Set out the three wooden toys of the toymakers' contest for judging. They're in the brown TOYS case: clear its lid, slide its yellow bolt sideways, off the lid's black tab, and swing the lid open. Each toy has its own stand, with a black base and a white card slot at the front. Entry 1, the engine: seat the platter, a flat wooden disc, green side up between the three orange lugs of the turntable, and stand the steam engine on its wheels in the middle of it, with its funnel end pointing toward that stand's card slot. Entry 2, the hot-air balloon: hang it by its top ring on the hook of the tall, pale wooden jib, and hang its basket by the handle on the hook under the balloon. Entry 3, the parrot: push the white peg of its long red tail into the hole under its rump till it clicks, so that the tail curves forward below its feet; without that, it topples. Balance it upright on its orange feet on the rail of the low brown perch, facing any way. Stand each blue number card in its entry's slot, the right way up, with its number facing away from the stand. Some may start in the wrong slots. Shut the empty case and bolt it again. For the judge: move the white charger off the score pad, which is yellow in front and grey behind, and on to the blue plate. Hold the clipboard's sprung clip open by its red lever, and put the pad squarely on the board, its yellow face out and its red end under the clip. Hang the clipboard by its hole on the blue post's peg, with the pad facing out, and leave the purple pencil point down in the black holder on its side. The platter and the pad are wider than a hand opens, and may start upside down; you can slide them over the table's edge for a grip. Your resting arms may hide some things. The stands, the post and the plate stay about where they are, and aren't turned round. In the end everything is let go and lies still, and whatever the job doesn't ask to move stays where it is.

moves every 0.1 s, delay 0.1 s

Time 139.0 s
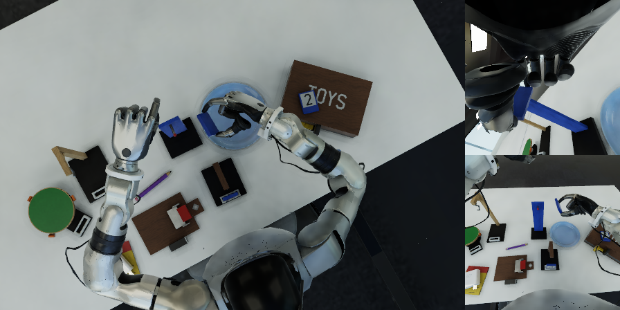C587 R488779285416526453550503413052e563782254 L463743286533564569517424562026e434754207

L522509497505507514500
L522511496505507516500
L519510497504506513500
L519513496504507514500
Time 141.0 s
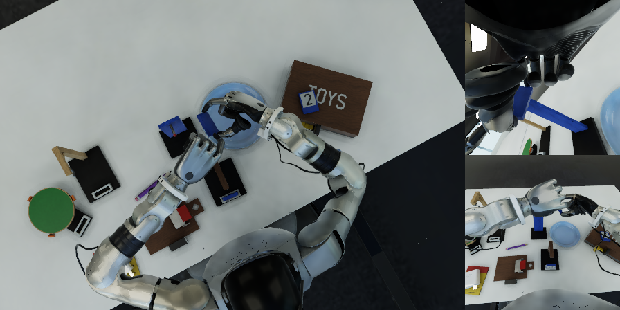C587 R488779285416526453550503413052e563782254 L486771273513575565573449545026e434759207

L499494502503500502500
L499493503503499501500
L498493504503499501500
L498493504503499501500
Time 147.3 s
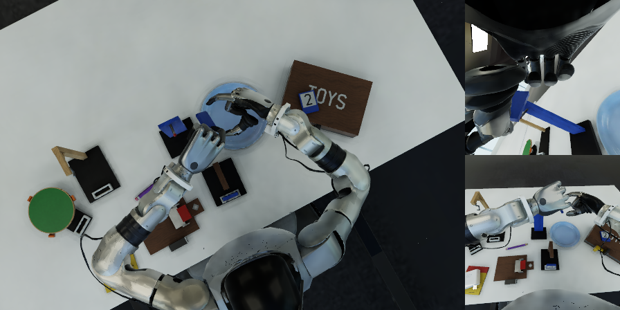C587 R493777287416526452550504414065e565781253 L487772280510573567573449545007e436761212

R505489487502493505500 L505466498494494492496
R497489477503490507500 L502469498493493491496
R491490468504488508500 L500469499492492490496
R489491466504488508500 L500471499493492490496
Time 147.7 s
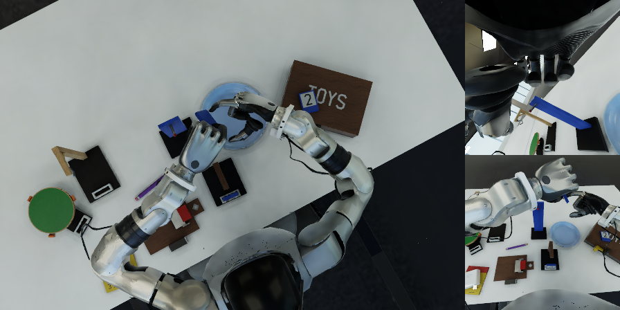C587 R494774281419521445558509419065e566781252 L488760279511577563564446555007e437756214

R488492464504488508500 L498475498492492489496
R487493462504487508500 L494478498491491488496
R487494465504488507500 L494480498492492489496
R487494464504488507500 L492483498493492489496
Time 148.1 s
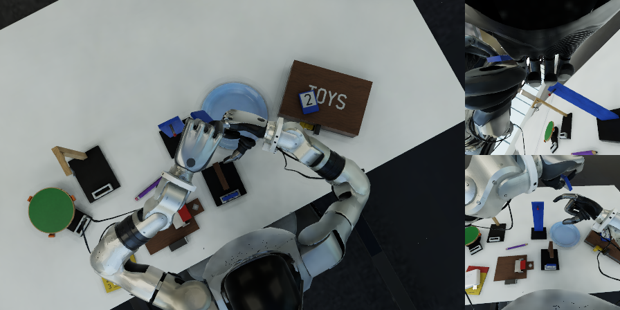C587 R489770269426516435567519429065e565784250 L487751278515581557551444566007e438752215

R487495462504487508500 L490485498493491488496
R488495464504487507500 L489487498493491489496
R487495464504487507500 L487489496493491489496
R486495462504487507500 L485492495493491488496
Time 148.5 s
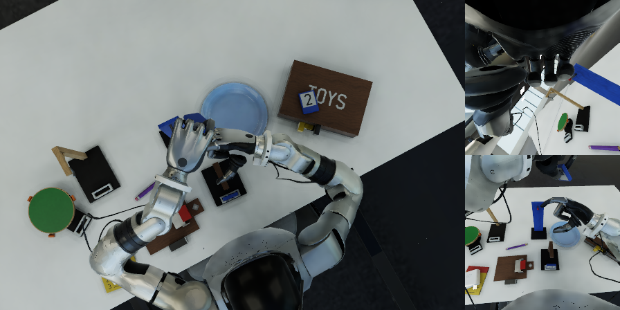C587 R485768258435512425574529440065e561787250 L484746277520583552537445575007e438750215

R487495463504488508500 L485494495494492489496
R488495463504487507500 L483497494494491488496
R487494461505486508500 L480500492493490487496
R489495467504489506500 L483501493494492488496
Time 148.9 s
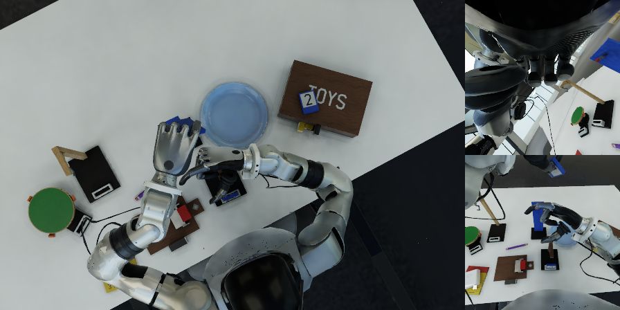C587 R480765246445510417579539453066e556790250 L479743275526584548521446582007e437750213

R492498473503491505500 L480504491494491487496e495510491
R494499478502493503500 L477507489494490485496
R496499485501495502500 L470511485494487483496
R498501492 L468513483495487483496
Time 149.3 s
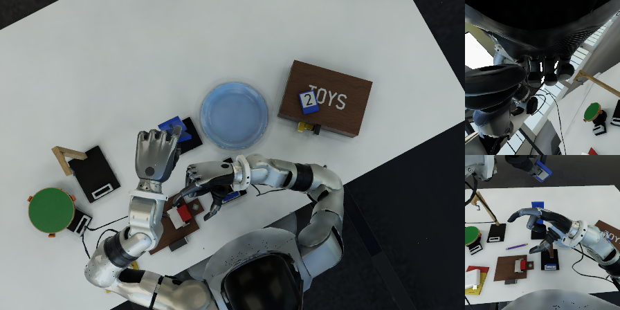C587 R477764238453510412580546462066e551792250 L471745272535582545501452587007e435754208

R499501495 L469517482496488483496
R499501496 L470517482498488484496
R500501496 L478512486499491489496
R500501497 L479512486500492490496
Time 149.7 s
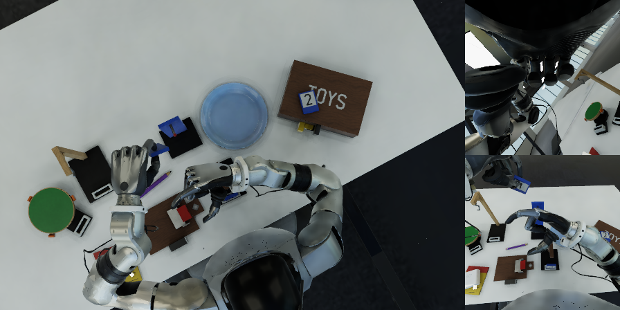C587 R477764237453511412581546463066e551792250 L459752266544577545478460589007e433761198

R500500497 L477516485500492490496
L475519483500491490496
L476516483502491492496
L475517483502491492496
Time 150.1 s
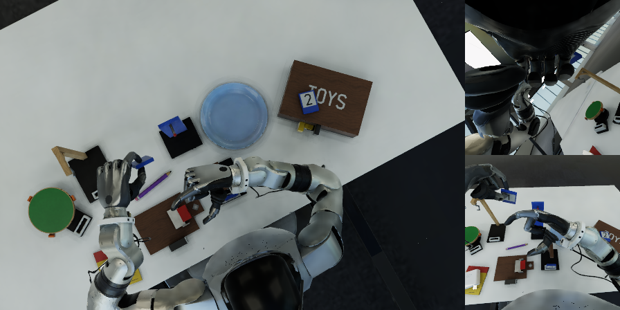C587 R477764236454511412581546463066e551792250 L451760260549572548463467587007e433768189

L474521482501491491496
L474521482502491492496
L473522482502491493496
L473524482502491494496
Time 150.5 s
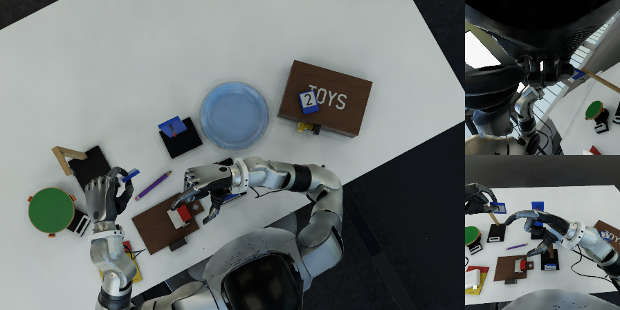C587 R477764236454511412581546463066e551792250 L442768254553566554450473582007e437776179

L482515488501494497496
L483517488501495497496
L481522485500494496496
L476531481499492494496
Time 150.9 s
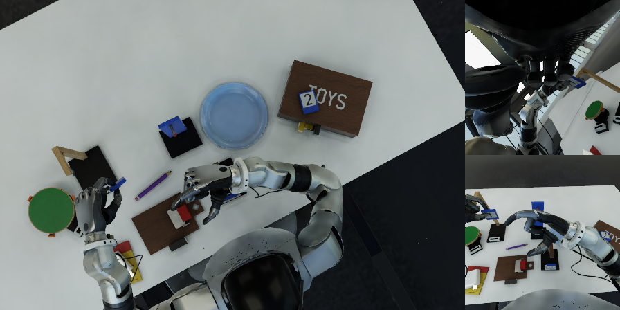C587 R477764236454511412581546463066e551792250 L435775249552561560441475577007e442781173

L485520487499495497496
L485521487500495497496
L483525484500494496496
L478532480500492494496
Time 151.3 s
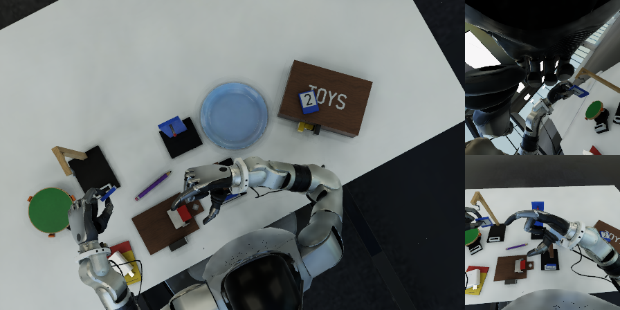C587 R477764236454511412581546463066e551792250 L428782244551557564433479571007e447785169

L486521487499495497496
L487522486499495498496
L485526484499495497496
L480533480500493495496
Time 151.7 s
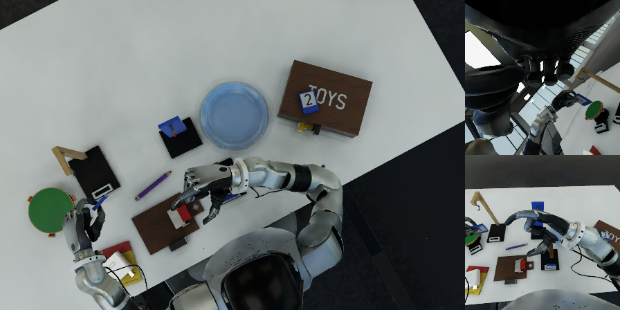C587 R477764236454511412581546463066e551792250 L421790239548554569426483565007e451788167

L487523486500496497496
L489524484499495497496
L487526480499494497496
L483531475500492495496
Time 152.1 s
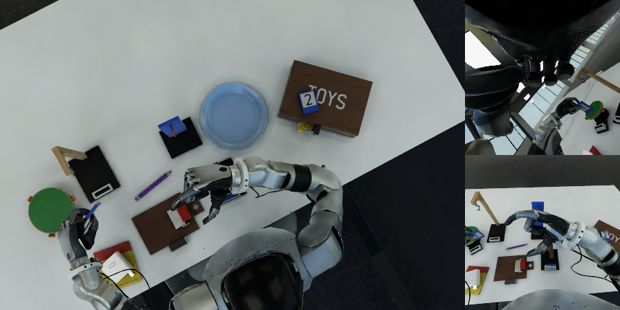C587 R477764236454511412581546463066e551792250 L415798233545551573420486559007e454790166

L483530474500492496496
L485526475500492496496
L488522478500493497496
L493516484499495498496
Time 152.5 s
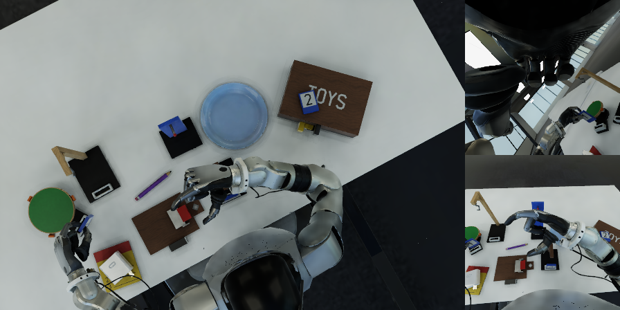C587 R477764236454511412581546463066e551792250 L409807225539548578414490550007e456791166

L493513491
L493511495499499499497
L493512496
L496511496
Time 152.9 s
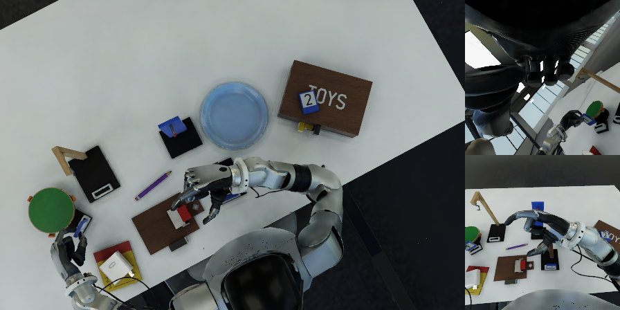C587 R477764236454511412581546463066e551792250 L404811223536547581411491545007e455792168

L497510497
L500508498
L500507498
L499507499
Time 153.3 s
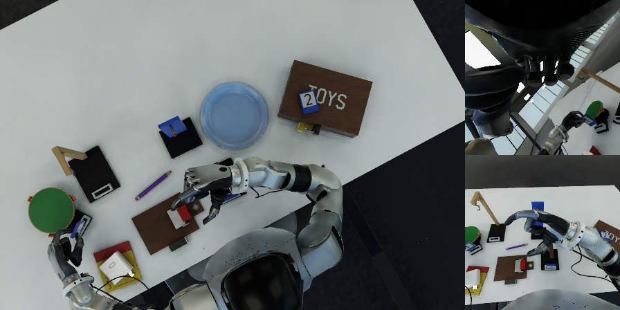C587 R477764236454511412581546463066e551792250 L402813222536546581411492544007e453792170

L498507500
L500507500
L503505499
L504503499
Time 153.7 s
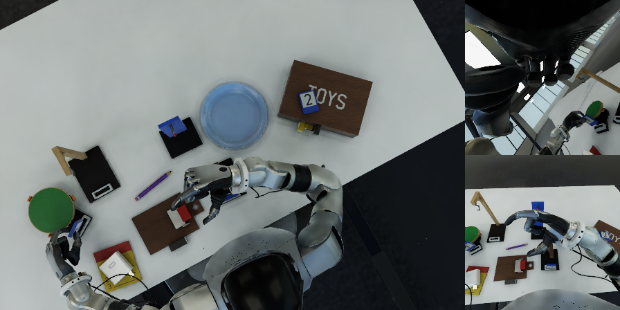C587 R477764236454511412581546463066e551792250 L400815222536546581411492544007e451792172

L504502499
L504502499
L504502499
L503502499
